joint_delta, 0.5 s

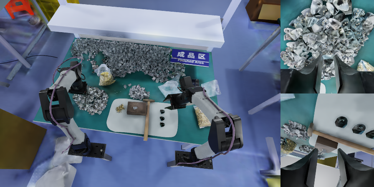R joints 16 93 62 -45 -18 90, 295 -138 88, 13 36 -92, -94 -25 -23, 39. L joints 14 106 77 -57 -14 -81, 336 398 57, 0 25 -97, 100 9 3, 23. Camera -86 0 929, 46 3 -89, 9 -100 1

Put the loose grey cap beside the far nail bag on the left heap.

R500500500500500500501 L500536492515502500510
